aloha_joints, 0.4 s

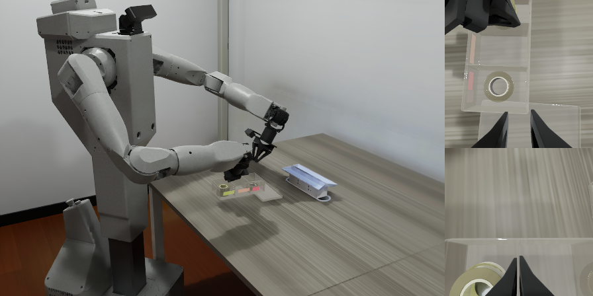R joints -48 -23 73 82 -3 -5 78, 461 111 102, -45 45 -77, 72 69 -1, 2. L joints 53 50 -67 -84 9 -17 89, 545 217 169, -36 -39 -85, -72 70 -2, 21. Camera 1060 -1587 901, -33 88 -34, 94 35 0
[0.934, 0.876, -1.173, -1.461, 0.153, -0.297, 1.545, 0.23, -0.835, -0.397, 1.269, 1.423, -0.048, -0.083, 1.353, 0.03]

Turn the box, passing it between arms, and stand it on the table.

[0.934, 0.946, -1.227, -1.474, 0.175, -0.096, 1.400, 0.24, -0.833, -0.403, 1.227, 1.384, -0.069, -0.138, 1.307, 0.00]
